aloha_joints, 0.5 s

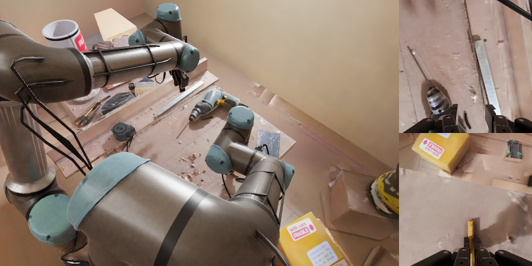R joints 108 -62 103 -131 -90 -83, 523 78 13, 0 0 -100, -98 -19 0, 7. L joints 99 -70 92 -114 -92 20, 592 444 151, 4 -4 -100, 20 98 -3, 41. Camera 122 -180 852, 41 44 -79, 73 -68 0
[1.723, -1.224, 1.612, -1.997, -1.613, 0.349, 0.46, 1.878, -1.088, 1.806, -2.291, -1.573, -1.449, 0.08]

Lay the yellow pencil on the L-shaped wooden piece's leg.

[1.592, -1.570, 1.918, -2.029, -1.718, 0.804, 0.47, 1.861, -1.152, 1.767, -2.181, -1.516, -1.550, 0.00]
